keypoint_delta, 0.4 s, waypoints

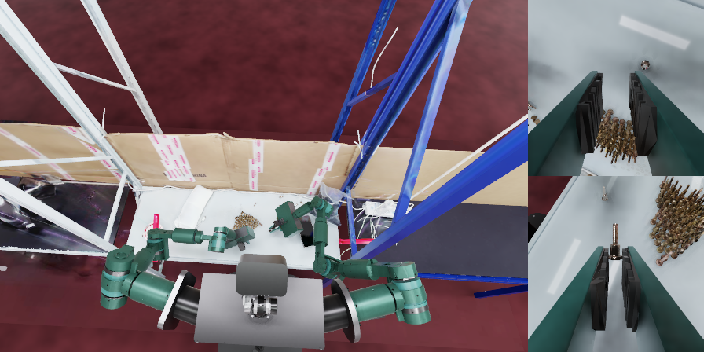R 56 1419 435, -62 76 -19, -30 -1 95, 10. L -78 1425 375, 29 95 9, -91 30 -28, 19. Camera 1517, 1 89 46, 100 -1 0

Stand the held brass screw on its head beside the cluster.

R500500500499500504501500496 L499503513607451532582425524
